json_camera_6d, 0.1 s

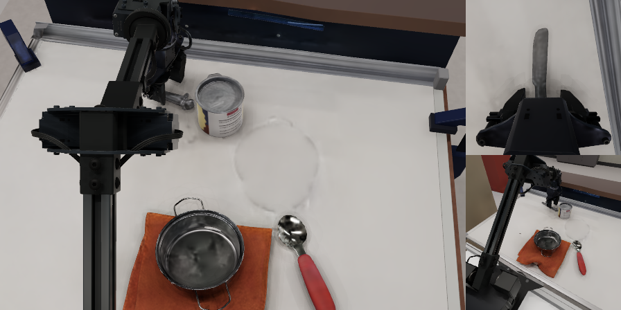R -94 -98 764, -5 53 85, 44 -75 49, 41. Camera 596, 0 -56 -83
{"arm": {"position": [-0.094, -0.098, 0.764], "rotation": [-0.898, -0.393, 0.195, 0.437, -0.753, 0.493], "gripper": 0.041}}

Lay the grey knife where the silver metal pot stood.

{"arm": {"position": [-0.102, -0.091, 0.775], "rotation": [-0.896, -0.397, 0.198, 0.442, -0.750, 0.492], "gripper": 0.038}}
